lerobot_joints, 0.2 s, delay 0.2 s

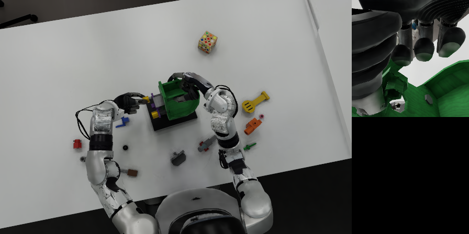R joints -44 -8 5 -7 -44 43 63, 373 2 216, -7 84 -54, -99 -10 -2, 49, tips -11 -71 135, -12 -133 134, 2 -77 89, 16 -82 84, 33 -86 75. L joints -61 41 -45 45 -47 53 -39, 393 100 121, -6 -99 -12, 59 6 -80, 21, tips -4 79 133, -6 113 132, 3 80 84, 18 83 80, 32 84 73. Camera 136 38 864, 24 -4 -97, -17 -99 0
{"right_j1.pos": -44.5, "right_j2.pos": -8.0, "right_j3.pos": 5.5, "right_j4.pos": -6.9, "right_j5.pos": -43.7, "right_j6.pos": 43.3, "right_j7.pos": 62.7, "right_grip.pos": 56, "right_thumb_x.pos": -10.9, "right_thumb_y.pos": -70.9, "right_thumb_z.pos": 135.0, "right_index_x.pos": -12.4, "right_index_y.pos": -133.1, "right_index_z.pos": 133.6, "right_middle_x.pos": 2.3, "right_middle_y.pos": -77.4, "right_middle_z.pos": 89.0, "right_ring_x.pos": 16.2, "right_ring_y.pos": -81.6, "right_ring_z.pos": 83.8, "right_little_x.pos": 32.9, "right_little_y.pos": -86.5, "right_little_z.pos": 74.9, "left_j1.pos": -61.3, "left_j2.pos": 40.7, "left_j3.pos": -44.7, "left_j4.pos": 45.2, "left_j5.pos": -47.4, "left_j6.pos": 53.5, "left_j7.pos": -39.3, "left_grip.pos": 24, "left_thumb_x.pos": -4.2, "left_thumb_y.pos": 78.7, "left_thumb_z.pos": 132.6, "left_index_x.pos": -6.5, "left_index_y.pos": 113.4, "left_index_z.pos": 131.7, "left_middle_x.pos": 3.4, "left_middle_y.pos": 79.6, "left_middle_z.pos": 83.9, "left_ring_x.pos": 17.8, "left_ring_y.pos": 83.0, "left_ring_z.pos": 80.2, "left_little_x.pos": 32.0, "left_little_y.pos": 83.8, "left_little_z.pos": 73.4}

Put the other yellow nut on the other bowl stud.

{"right_j1.pos": -44.5, "right_j2.pos": -8.0, "right_j3.pos": 5.5, "right_j4.pos": -6.9, "right_j5.pos": -43.7, "right_j6.pos": 43.3, "right_j7.pos": 62.7, "right_grip.pos": 40, "right_thumb_x.pos": -10.9, "right_thumb_y.pos": -70.5, "right_thumb_z.pos": 135.1, "right_index_x.pos": -12.3, "right_index_y.pos": -132.5, "right_index_z.pos": 133.6, "right_middle_x.pos": 2.3, "right_middle_y.pos": -77.4, "right_middle_z.pos": 89.0, "right_ring_x.pos": 16.1, "right_ring_y.pos": -81.6, "right_ring_z.pos": 83.7, "right_little_x.pos": 32.9, "right_little_y.pos": -86.5, "right_little_z.pos": 74.9, "left_j1.pos": -53.8, "left_j2.pos": 43.3, "left_j3.pos": -39.0, "left_j4.pos": 31.6, "left_j5.pos": -49.9, "left_j6.pos": 49.8, "left_j7.pos": -28.0, "left_grip.pos": 7, "left_thumb_x.pos": -4.3, "left_thumb_y.pos": 78.3, "left_thumb_z.pos": 132.8, "left_index_x.pos": -6.5, "left_index_y.pos": 113.4, "left_index_z.pos": 131.7, "left_middle_x.pos": 3.4, "left_middle_y.pos": 79.6, "left_middle_z.pos": 83.9, "left_ring_x.pos": 17.8, "left_ring_y.pos": 83.0, "left_ring_z.pos": 80.1, "left_little_x.pos": 32.0, "left_little_y.pos": 83.8, "left_little_z.pos": 73.4}
